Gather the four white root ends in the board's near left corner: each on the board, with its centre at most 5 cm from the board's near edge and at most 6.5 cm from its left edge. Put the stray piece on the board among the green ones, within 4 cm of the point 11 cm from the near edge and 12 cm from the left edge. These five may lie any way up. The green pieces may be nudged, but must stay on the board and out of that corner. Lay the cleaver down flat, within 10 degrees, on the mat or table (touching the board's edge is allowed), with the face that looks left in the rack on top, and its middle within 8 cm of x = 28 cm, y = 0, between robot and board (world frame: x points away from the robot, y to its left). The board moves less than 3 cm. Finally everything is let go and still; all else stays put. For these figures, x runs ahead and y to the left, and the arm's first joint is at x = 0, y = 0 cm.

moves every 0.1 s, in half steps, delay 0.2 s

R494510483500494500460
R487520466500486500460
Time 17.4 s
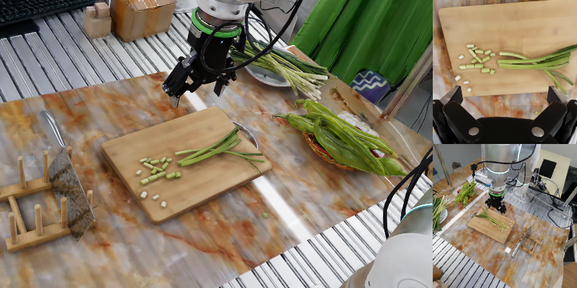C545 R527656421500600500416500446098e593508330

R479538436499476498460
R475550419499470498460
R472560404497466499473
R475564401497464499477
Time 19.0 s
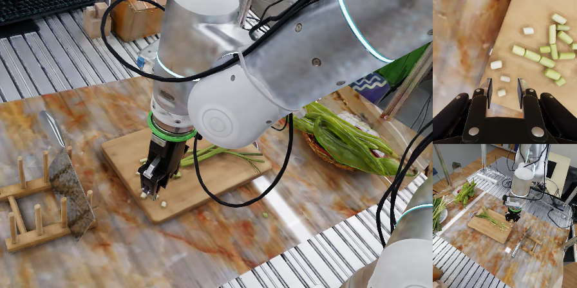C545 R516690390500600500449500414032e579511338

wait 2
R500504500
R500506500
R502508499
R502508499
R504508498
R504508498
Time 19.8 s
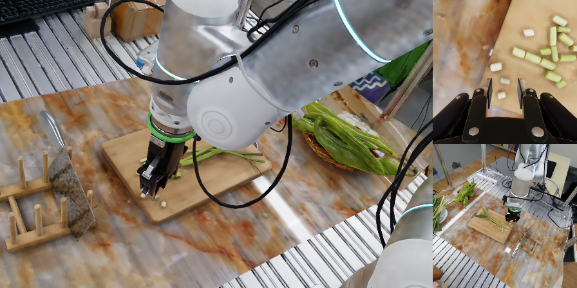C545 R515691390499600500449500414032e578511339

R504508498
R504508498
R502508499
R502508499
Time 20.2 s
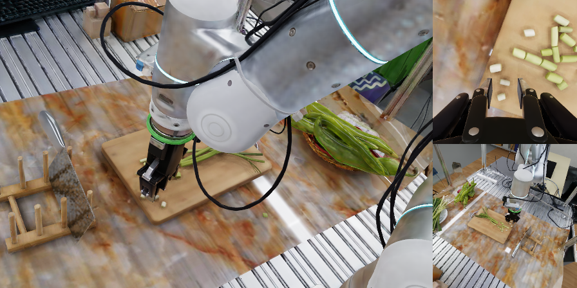C545 R515693390499600500449500414032e577511339

R502508499
R504508498
R504508498
R504506498
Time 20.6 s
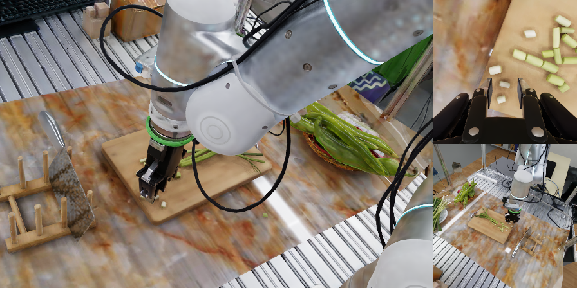C545 R515694390499600500449500414032e576512340

R504504498
R502504499
R502504499
R502506499
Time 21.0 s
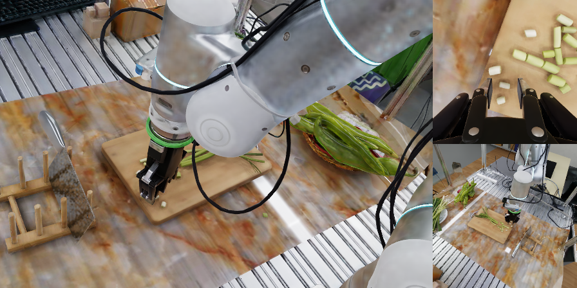C545 R515695390500600500449500414032e575512341

R502504499
R504504498
R502504499
R502504499
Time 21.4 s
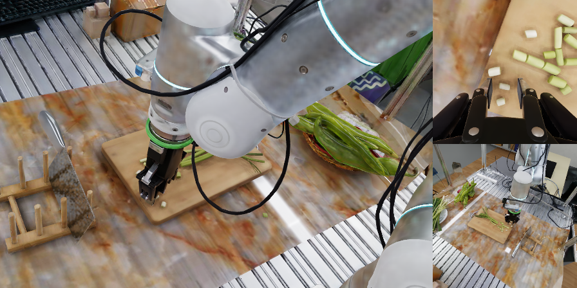C545 R515695390500600500449500414032e575512341

R502504499
R502504499
R502504499
R504504498
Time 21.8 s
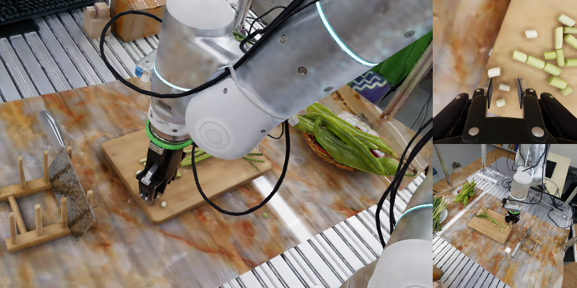C545 R515696390500600500449500414032e574513341

R500500500
hold
R500498500
hold
R503498496
R506496495
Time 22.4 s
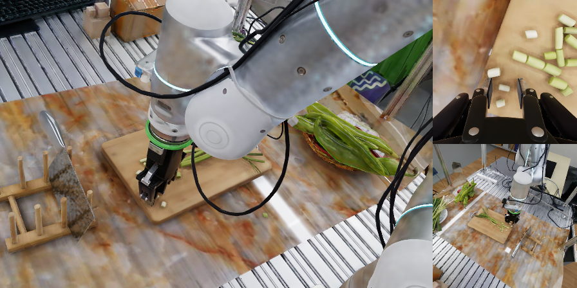C545 R516696390500600500449500414032e574513342

R506496495500500500489
R504500496500500500489
R503502496500500500490
hold
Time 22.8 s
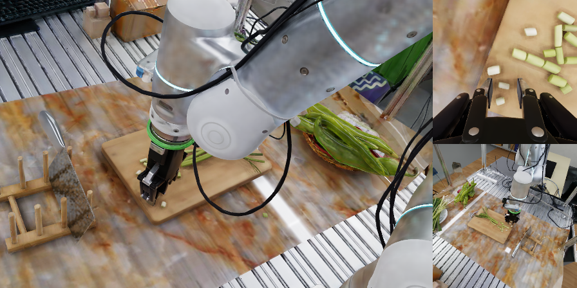C545 R516696390500600500449500414026e575512341

R501502497500498500479
R501500497500498500479
R502500499500500500481
R502500499500500500487
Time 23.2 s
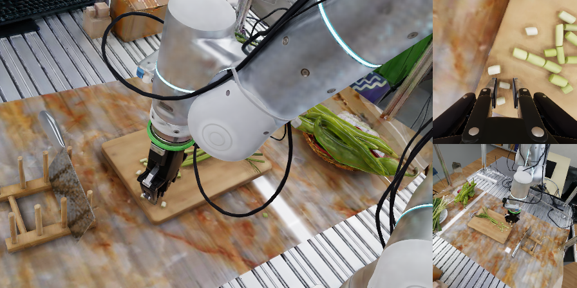C545 R516696390500600500449500414016e575512341

R502500499500500500487
R501500497500500500487
R502484495500498500490
R501466493499496498490
R500460473500490500490
R496460455502486504490
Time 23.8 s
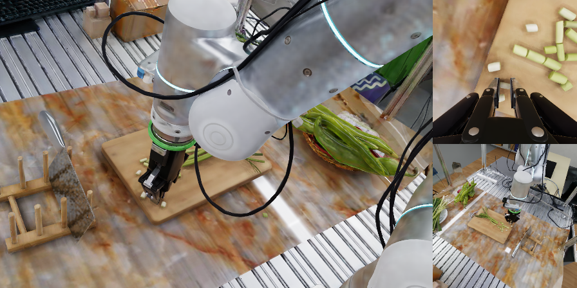C545 R517695389501600500450500413013e576512340

R504494453501490502490
R509528460500492500490
R511536477
R515530486
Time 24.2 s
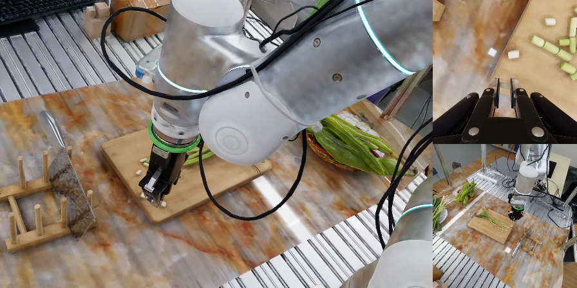C545 R516690383499600501456500410013e582510335

R509516496
R504508498
R502506499500500500514
R502504499500500500508
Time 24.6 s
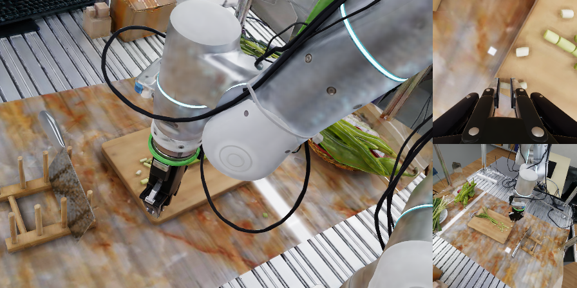C545 R517695381500600500457500410013e578511337

R504502498499500498508
R504502498
hold
hold
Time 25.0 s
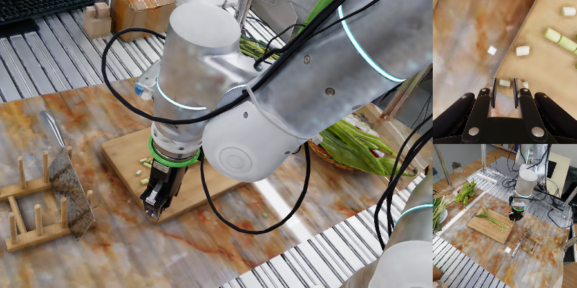C545 R518696381500600500457500410021e578511337

hold
R497482504
R496464506
R478448531502506504507
R462444555502512504507
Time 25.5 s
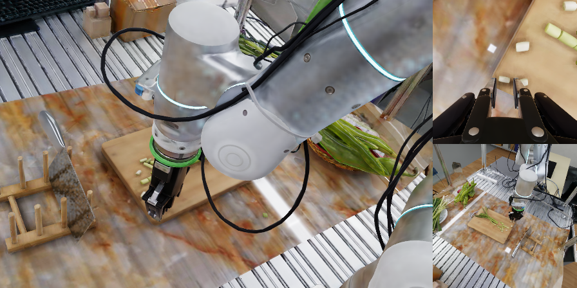C545 R519694380502600499457500410021e579511337

R450462579502516504507
R440478595502518504500
R450498592501518502500
R457508584501516502500
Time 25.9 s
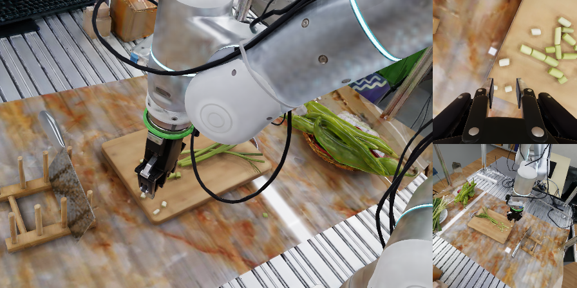C545 R513687390501600500451500413028e581510337

R471520559500510500500
R482528536
R495520516
R501510506
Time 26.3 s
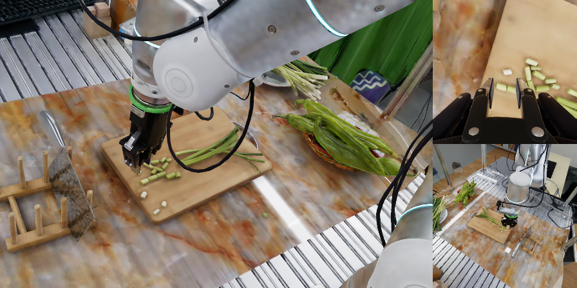C545 R506689403500600500444500417028e572514344

hold
hold
hold
hold
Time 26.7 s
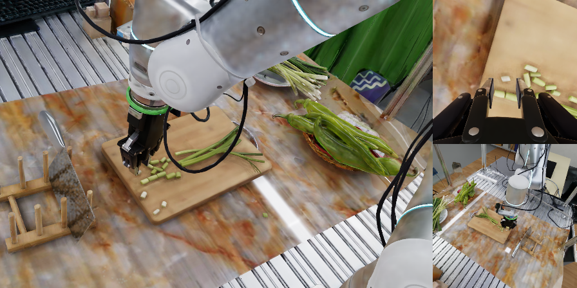C545 R505691405500600500443500418028e569515346

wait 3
R500510500
R500520500
R504524498
R505524497
R504518496
R505512493
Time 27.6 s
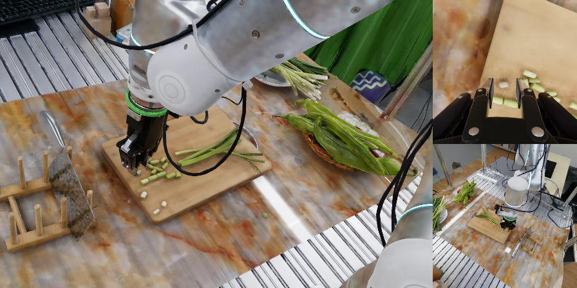C545 R505693406500600500443500418028e568516347

R504508494500500500489
R504506494500500500489
R505506493500500500490
R504506494
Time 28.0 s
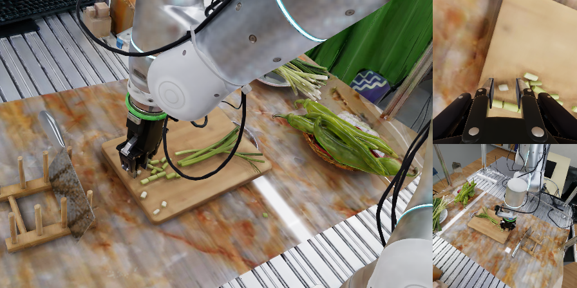C545 R505695406500600500443500418023e567517348

R504504496499500498482
R503502496499500498482
R503502496499500498484
R503502496500500500488
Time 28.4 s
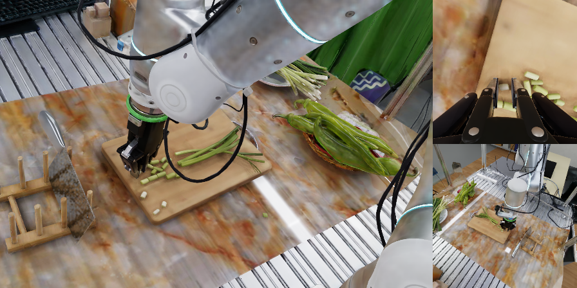C545 R505696405500600500443500418014e567517348

R501502497500500500488
R503502496500500500488
R503502496
R503502496
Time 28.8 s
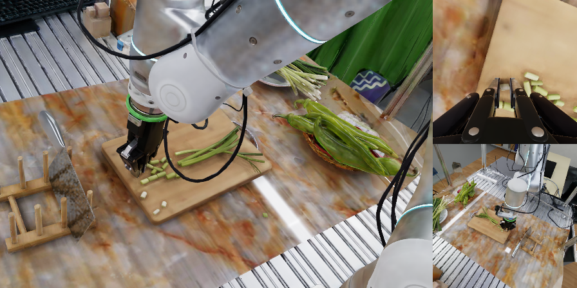C545 R505696405499600501443500418012e567517348

R503502496
R503502496
R503484492
R505464488
R513450467
R519448444
R533476419
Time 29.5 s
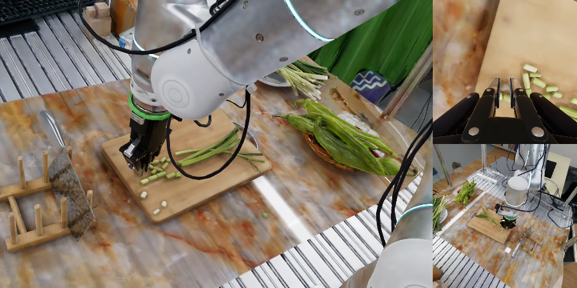C545 R507692404500600500443501418012e570515346

R540500406
R538530425
R529546450
R519540475
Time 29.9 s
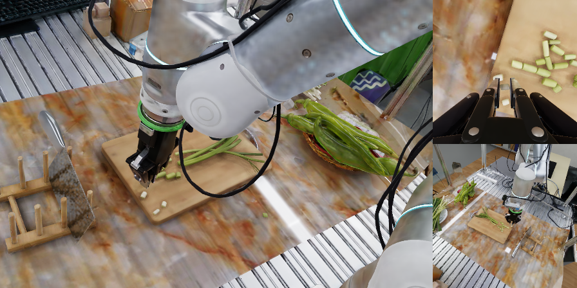C545 R511688391499600501443500418012e578511338

R517530485
R509516496
R504510498
R501506497499500498514
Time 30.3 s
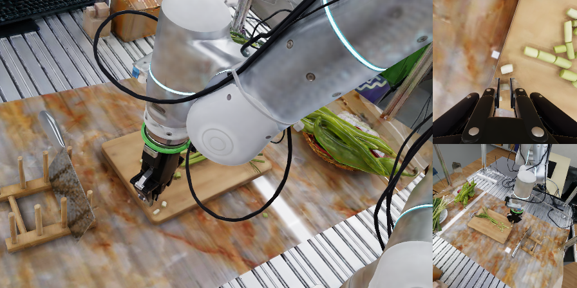C545 R514694387499600501443500418012e576512339

R501504497499500498507
R501502497500500500507
hold
hold
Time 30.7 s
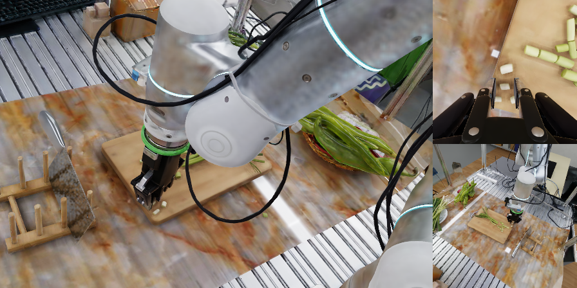C545 R514695386500600500443500418021e574512340

hold
hold
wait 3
R498486501500494500513
R496472502500488500513
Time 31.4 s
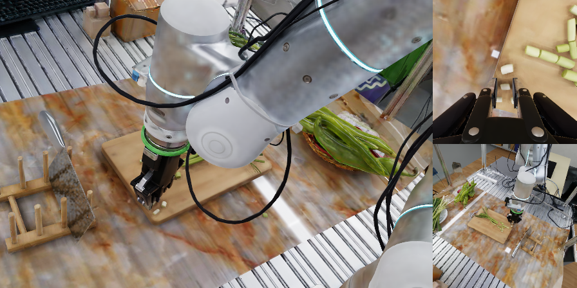C545 R514696386500600500443500418019e575512340

R482462513500478500512
R468460525499470503500
R464480527500480504500
R470502524502492504500
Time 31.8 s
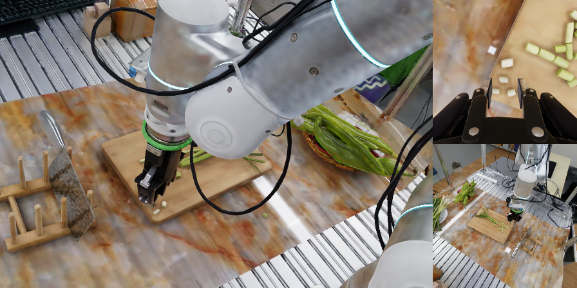C545 R514691387502600500455500411032e577511338

R487510509
R498508501
hold
hold
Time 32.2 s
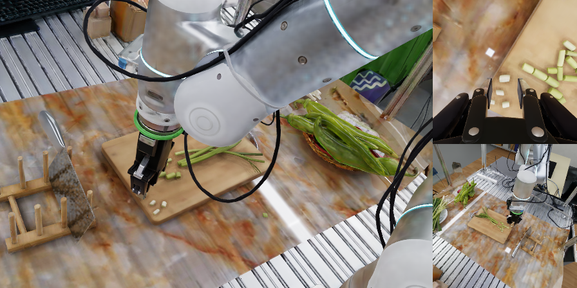C545 R510691390500600500461500408032e576512340

R499510503
R499520503
R503524501
R505524497
R505518497
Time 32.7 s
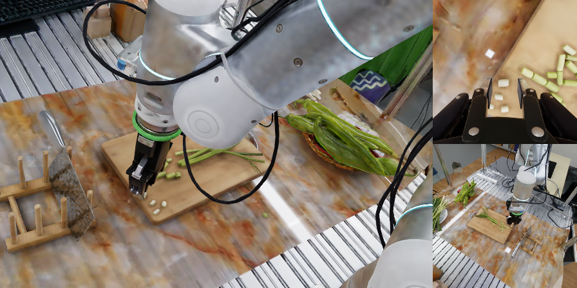C545 R509693391499600501462500408032e574513341

R504514496
R503508496499500498489
R503506496499500498489
R504504498500500500490
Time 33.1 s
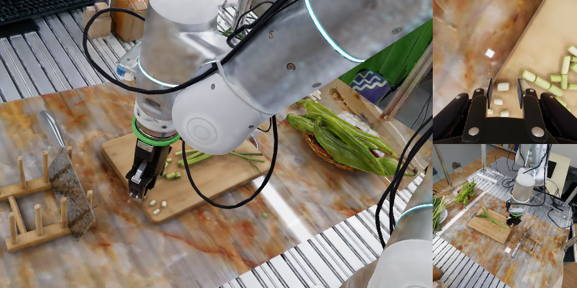C545 R509695391499600500461500408032e572513343

R502504499
R504504498500500500479
R504502498499500498479
R502502499499500498481
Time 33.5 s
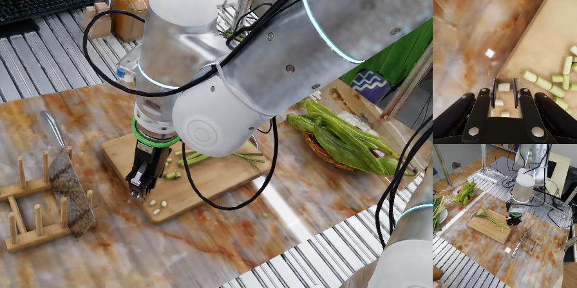C545 R509696391499600500462500408021e572514343

R500502500500500500486
R499502498500500500486
R501502497500500500486
hold
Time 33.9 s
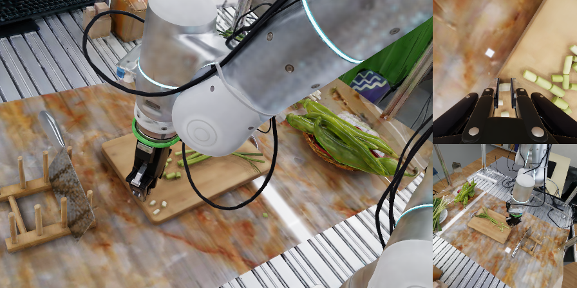C545 R509696391500600500462500408014e572514343

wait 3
R506480499499498498490
R509460500499496498490
R530454510501492502490
R551460517502488504490
R559500511501492502490
